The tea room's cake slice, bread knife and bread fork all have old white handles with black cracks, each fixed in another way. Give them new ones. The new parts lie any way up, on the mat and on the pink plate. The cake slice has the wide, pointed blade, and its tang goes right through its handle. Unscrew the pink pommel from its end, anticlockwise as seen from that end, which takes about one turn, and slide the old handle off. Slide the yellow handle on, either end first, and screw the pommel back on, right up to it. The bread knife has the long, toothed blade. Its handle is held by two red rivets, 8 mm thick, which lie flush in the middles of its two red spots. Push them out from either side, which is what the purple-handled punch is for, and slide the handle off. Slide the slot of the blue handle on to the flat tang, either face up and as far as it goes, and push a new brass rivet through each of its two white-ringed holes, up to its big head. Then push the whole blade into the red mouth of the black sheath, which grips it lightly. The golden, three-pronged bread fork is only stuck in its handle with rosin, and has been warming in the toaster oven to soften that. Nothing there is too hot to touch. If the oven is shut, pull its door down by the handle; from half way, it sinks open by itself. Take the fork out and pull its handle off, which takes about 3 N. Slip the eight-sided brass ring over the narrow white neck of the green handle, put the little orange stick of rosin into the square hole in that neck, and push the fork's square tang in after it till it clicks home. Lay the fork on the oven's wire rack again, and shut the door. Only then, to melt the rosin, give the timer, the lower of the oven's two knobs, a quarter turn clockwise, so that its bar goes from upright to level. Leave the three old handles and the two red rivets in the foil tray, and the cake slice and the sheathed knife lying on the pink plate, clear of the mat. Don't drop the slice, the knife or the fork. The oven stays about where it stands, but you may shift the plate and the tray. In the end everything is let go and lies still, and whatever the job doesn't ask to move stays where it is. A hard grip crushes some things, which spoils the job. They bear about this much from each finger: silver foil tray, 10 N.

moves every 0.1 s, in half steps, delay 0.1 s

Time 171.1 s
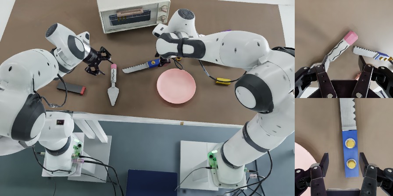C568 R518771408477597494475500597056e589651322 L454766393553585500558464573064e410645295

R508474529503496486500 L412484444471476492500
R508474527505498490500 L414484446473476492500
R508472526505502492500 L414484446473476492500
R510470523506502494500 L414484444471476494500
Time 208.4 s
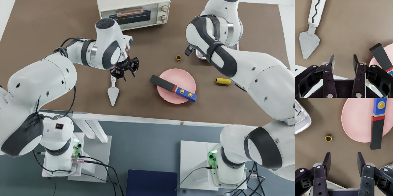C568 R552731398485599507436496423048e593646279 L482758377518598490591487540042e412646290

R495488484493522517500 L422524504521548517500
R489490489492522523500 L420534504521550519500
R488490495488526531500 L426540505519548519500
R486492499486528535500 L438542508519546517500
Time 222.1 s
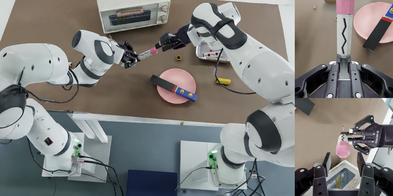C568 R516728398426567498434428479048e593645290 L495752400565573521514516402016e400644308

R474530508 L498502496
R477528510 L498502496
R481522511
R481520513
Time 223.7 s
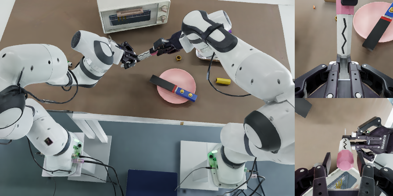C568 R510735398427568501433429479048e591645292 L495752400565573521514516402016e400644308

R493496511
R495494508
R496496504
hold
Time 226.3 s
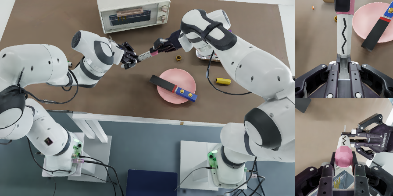C568 R510735399427568502436432464028e592645293 L495752399565573520513515402016e400644308

R502502500576430499490 L496502504496506502490
R502504500582424498490 L496502504494506502490
R504504500592414497490 L496502504494506502490
R504504502608400498490 L496502504492508503490
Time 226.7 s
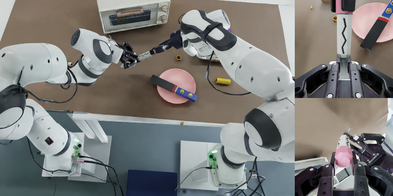C568 R509735399426567503465465413028e592645293 L495752399566573517511512401016e400644308

R506506502610398496490 L498502504492508503490
R508506503584422498490 L498504504492508503490
R508508503586420496490 L500504502492508503490
R510510505596414495490 L500506502492508503490
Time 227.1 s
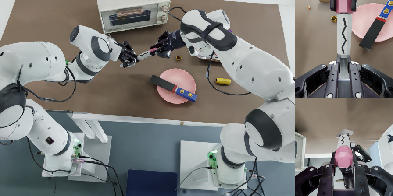C568 R509734398425566503501505400028e592645293 L494752399567573513509510401016e400644308

R510512505606404494490 L500508502492510503490
R511514507582426494490 L500508502494508504490
R511514509586424494490 L502510500492510505490
R511514509594416495490 L502510500492510505490
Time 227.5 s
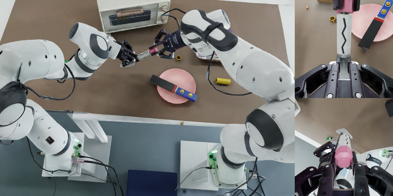C568 R509734398425566502539548421028e592645293 L494751399567574510507507401016e400644309

R511514509606406494490 L502512498490510505490
R511514511582428496490 L502512498492510505490
R509514511586424496490 L502512498492510505490
R509514511594416495490 L502514496492510505490
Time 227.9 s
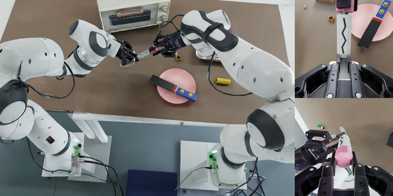C568 R509734398424565502562573471028e593645293 L494751400567574506505504400016e400644310

R507512512604406495490 L502514496490512505490
R507512512582426496490 L502514496492510505490
R505512512586424496490 L502514496490512505490
R503512512594414495490 L502516496490512505490
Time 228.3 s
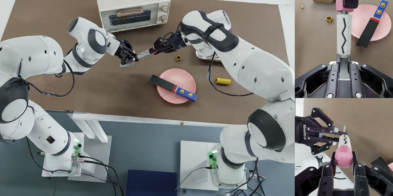C568 R510734398424566502563571532028e593645293 L493751400568573503502502400016e401644310

R503512510604406495490 L500518496490512507490
R503510510580428496490 L502518496492510507490
R501510510584424496490 L502518496492510507490
R499510510590418496490 L500518496490510507490
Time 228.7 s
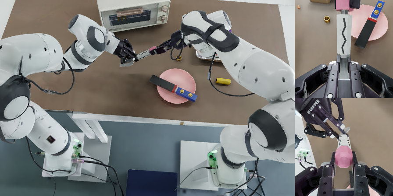C568 R510734398425566502540543581028e594645293 L493751399568573499499499400016e401644312

R499510508572432497490 L500518496492510507490
R497508510580426498490 L500518498492510505490
R497508510590414498490 L500518500492508505490
R495506508602404497490 L498518500490510505490
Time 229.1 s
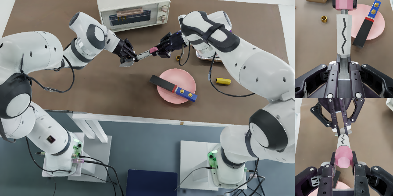C568 R511734399426567502506503600028e594644292 L493751399567574494496496400016e402644313

R493508509580424498490 L498518500492508505490
R492508507584420498490 L498518502492508505490
R492508507592412497490 L498516502492508507490
R494508506572430497490 L498516502494506506490
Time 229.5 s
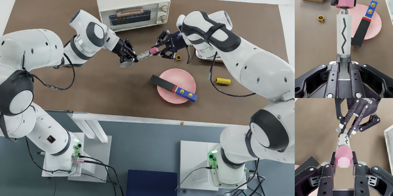C568 R511734399426567502466459585028e595644292 L493752398567573489493492401016e403644314

R494506504542456499490 L498514504496504506490
R500502504518478499490 L500514504
R504498504508486499490 L498514502
R506496502504490500490e517498515 L500512502
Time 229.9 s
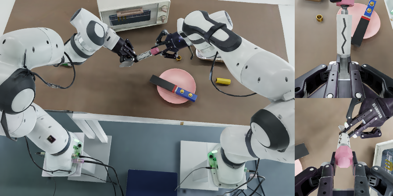C568 R511734399426568503454446570028e596644292 L493752399566574488492491401016e404644316

R508490501502490500490 L500510502
R508488499502492502490 L502508500
R508488497502492500490
R506492494500490500490 L502496502
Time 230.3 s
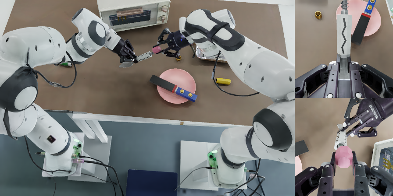C568 R513732401426567504454445570028e597644292 L493755399564575486491490401016e405644317

R503496492500490500490 L502492500
R503498492500490500490 L502494498
R501500492500492500490 L500494498
R499502492500492500490 L500496496
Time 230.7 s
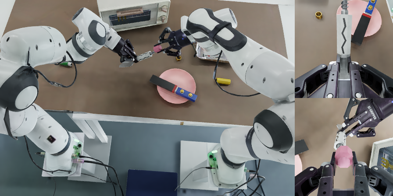C568 R514731401426567504454445569028e597644291 L493754399565575487491490401016e405644317

R499504490498490498490 L500496496
R499506490498490498490 L500496496
R499506490498492500490 L500496496
R497504492498492500490 L500496496
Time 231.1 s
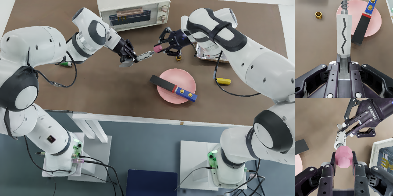C568 R514731400426567503453445569028e597644291 L493754399565575487491490401016e405644317

R498504494498494500490 L500496498
R498504498 L498496498
R496504500 L498498498
R496504504
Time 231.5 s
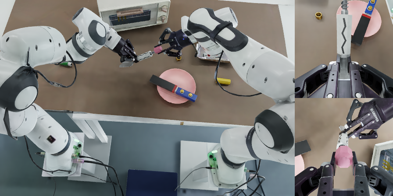C568 R515731399426567501451446568028e598644291 L493754399565575487491490401016e405644317

R496504504
R496504506 L498502496
R496504506 L498502496
R496504506
R496504506
R496502506
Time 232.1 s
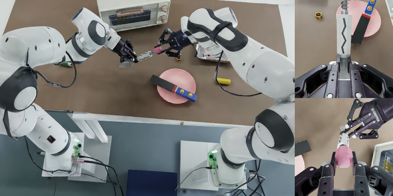C568 R515731399426568501451446568028e598644292 L493754399565575487491490401016e404644317

R496498506
R498496506
R498496504
hold
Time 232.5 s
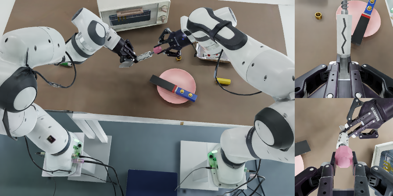C568 R514731399426567501451446568028e598644293 L493754399565575487491490401016e404644316

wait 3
R504500500
R506498500502500498490
R514502503502498494490
R522504504503498490490
R527520512505496480490
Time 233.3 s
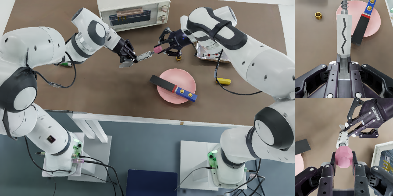C568 R515732400428569500449446567028e598644293 L493754399565575487491490401016e404644316

R527536518504496470490
R526556526503496462490
R518570533505496458490
R513580535505494456490
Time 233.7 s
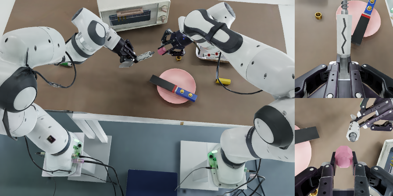C568 R521738401442581500436454562028e597644296 L493754399565575487491490401016e404644316

R511584537505494456490
R511584539503494456490
R511582539503492456490
R511582539503492456490
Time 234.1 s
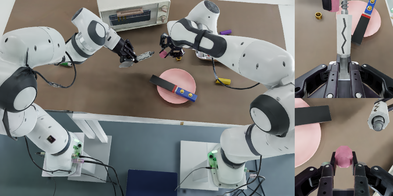C568 R524751405465594499423471556028e596645306 L493754399565575487491490401016e404644316

R509580539503492458490
R507580538501494460490
R505580536499494464490
R498576528498496472490
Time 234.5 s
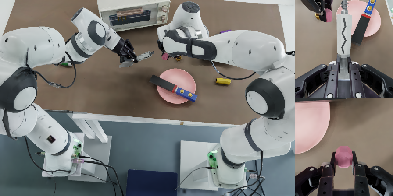C568 R528764411488599500415490551028e595648319 L493754399565575487491491401016e404644316

R493568517496496478490
R493552511497500486490
R494538506497502490490
R496528504500502494490
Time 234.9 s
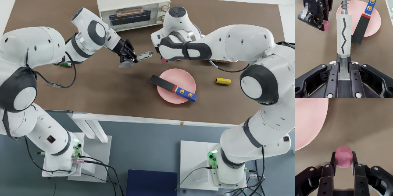C568 R527775413497600499412498548028e594652329 L493754399565575487491491401016e404644316

R498522502
R498518500
R496512500
R494512502
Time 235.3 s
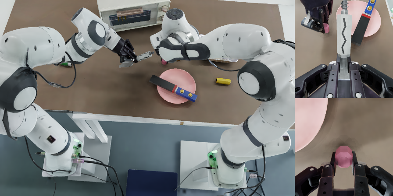C568 R528778413499600498412500548028e594654331 L493754399565575487491491401016e404644316

R492514503
R492516503
R492514501
R492510501
